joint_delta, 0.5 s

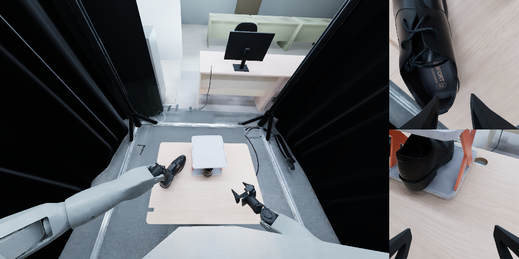R joints 27 -52 34 99 -32 13 -10, 316 -257 144, 78 37 -50, 44 -90 2, 88. L joints 20 53 -68 -103 55 54 -13, 374 195 151, 12 -13 -98, -70 -72 0, 33. Torso joints -87. Base. Head 0 52. Camera 160 55 995, 58 -3 -81, -1 -100 3

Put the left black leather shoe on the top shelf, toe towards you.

R500500500500500500500502 L532478426561503445509502 B500500500
